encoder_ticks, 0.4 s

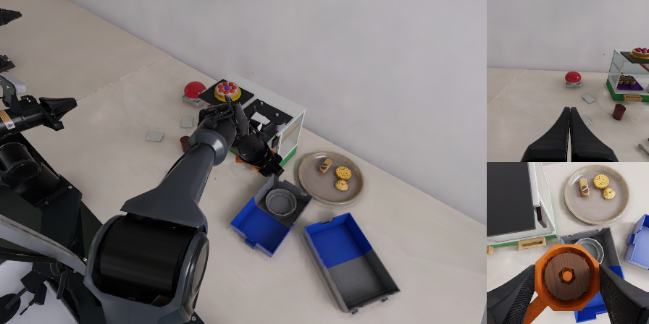R joints 20 95 -73 -22 50 47, 387 -176 201, 50 -6 -87, -15 -99 -2, 68. L joints -5 7 -8 13 23 -14, 180 313 242, 97 4 -23, 4 -100 -1, 0. Camera 44 -403 698, 48 40 -78, 65 -76 0
2271,3133,1213,1796,2615,2588,68,1997,2124,1953,2197,2305,1891,0

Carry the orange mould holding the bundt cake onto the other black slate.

2259,3203,989,1927,2677,2283,64,1997,2124,1953,2197,2305,1891,0
